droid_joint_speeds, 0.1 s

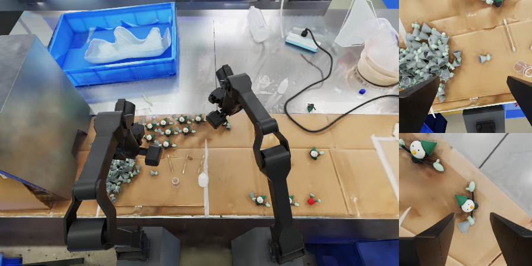R joints 18 139 129 -71 0 -23, 480 -75 61, 14 4 -99, 65 -76 5, 45. L joints 3 89 73 -74 0 13, 265 244 122, -1 0 -100, -18 -98 0, 86. Camera -21 24 833, 48 1 -87, 1 -100 -1

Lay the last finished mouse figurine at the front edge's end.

[0.00, -0.02, -0.04, 0.02, 0.00, -0.01, 0.48, 0.00, 0.00, 0.00, 0.00, 0.00, 0.00, 0.00]
